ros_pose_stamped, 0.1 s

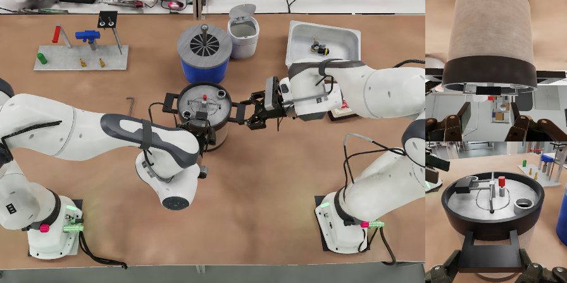R 321 -153 190, 14 84 -53, 99 -16 0, 77. L 248 -1 257, 90 -14 -42, 14 99 -2, 57. Camera -288 -23 1250, 42 -2 -91, -2 -100 2
right_pose: {position: {x: 0.3208, y: -0.1531, z: 0.1904}, orientation: {x: -0.665, y: -0.566, z: -0.371, w: 0.316}}
right_gripper: {position: 0.0773}
left_pose: {position: {x: 0.2482, y: -0.0007, z: 0.2566}, orientation: {x: 0.056, y: 0.840, z: -0.045, w: 0.538}}
left_gripper: {position: 0.0566}

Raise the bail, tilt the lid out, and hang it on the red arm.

right_pose: {position: {x: 0.3206, y: -0.1533, z: 0.1904}, orientation: {x: -0.665, y: -0.566, z: -0.370, w: 0.316}}
right_gripper: {position: 0.0376}
left_pose: {position: {x: 0.2413, y: -0.0073, z: 0.2485}, orientation: {x: 0.073, y: 0.836, z: -0.045, w: 0.542}}
left_gripper: {position: 0.0559}
